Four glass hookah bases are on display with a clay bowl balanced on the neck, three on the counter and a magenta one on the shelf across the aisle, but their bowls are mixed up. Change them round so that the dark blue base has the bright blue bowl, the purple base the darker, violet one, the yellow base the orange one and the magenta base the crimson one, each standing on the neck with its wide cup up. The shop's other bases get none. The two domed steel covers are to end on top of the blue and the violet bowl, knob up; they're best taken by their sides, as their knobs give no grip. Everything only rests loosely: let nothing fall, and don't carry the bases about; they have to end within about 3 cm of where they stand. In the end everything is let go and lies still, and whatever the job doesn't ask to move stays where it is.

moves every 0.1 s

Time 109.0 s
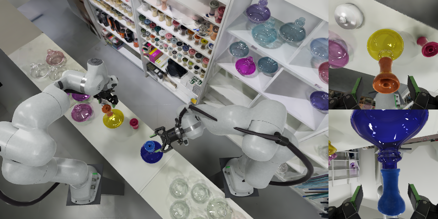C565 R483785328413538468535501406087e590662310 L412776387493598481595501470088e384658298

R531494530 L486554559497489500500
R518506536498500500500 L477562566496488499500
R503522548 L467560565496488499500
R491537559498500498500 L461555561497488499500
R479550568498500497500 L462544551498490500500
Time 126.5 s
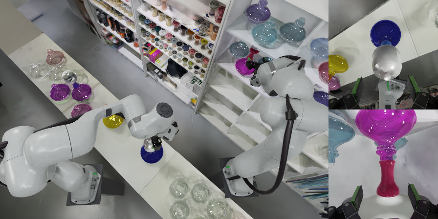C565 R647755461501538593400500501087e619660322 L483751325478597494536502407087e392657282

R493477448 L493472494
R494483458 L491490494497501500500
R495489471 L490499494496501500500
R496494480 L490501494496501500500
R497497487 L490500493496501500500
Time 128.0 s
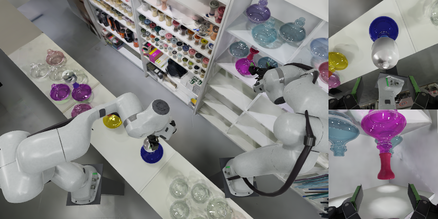C565 R647750447500538593400499500087e624657305 L481747323479597492535500406087e389657278

R499502502 L502501500
R499502502 L502502501
R499502502 L502502501
R500501502 L502502501
R500501502 L502501500
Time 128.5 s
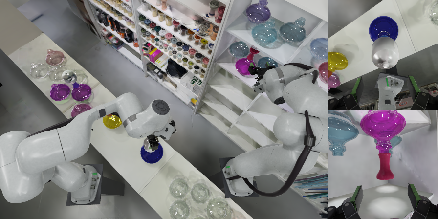C565 R646750448500538593400500500087e624657305 L480747323479597492535500406087e389657278

R501501502 L503501500
R501501502 L503501500
R501501502 L502501500
R500501502 L502501501
R500501502 L502501501
R500501502 L502501501
R500501502 L502500501
R501501502 L502500501
R501501502 L503499501
R501501502 L503499501
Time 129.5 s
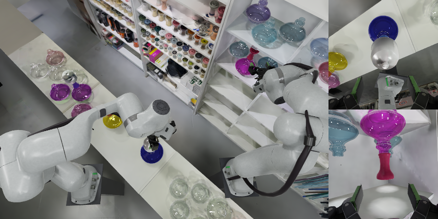C565 R646750448500538593400499500087e624657305 L480747323479597491535499406087e389657278

R501501502 L503499501
R501501502 L502499501
R501501502 L502499501
R501501502
hold
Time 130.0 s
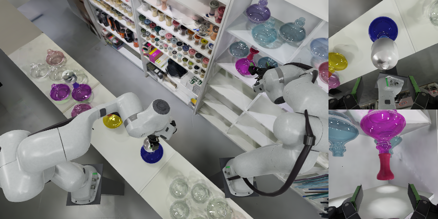C565 R646750448500538593400499500087e624657306 L481747324479597491535499406087e389657279

hold
hold
hold
hold
hold
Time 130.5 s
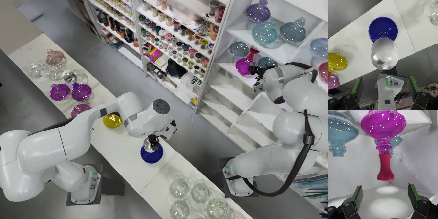C565 R646750448500538592400500500087e624657306 L481747324479597491535499406087e389657279

hold
hold
hold
hold
hold
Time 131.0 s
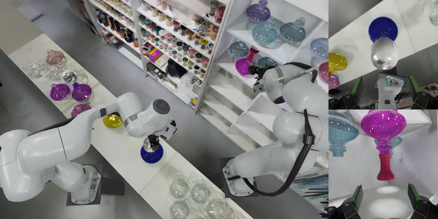C565 R646750448500538592400500500087e624657306 L481747324479597491535499406087e389657279

done
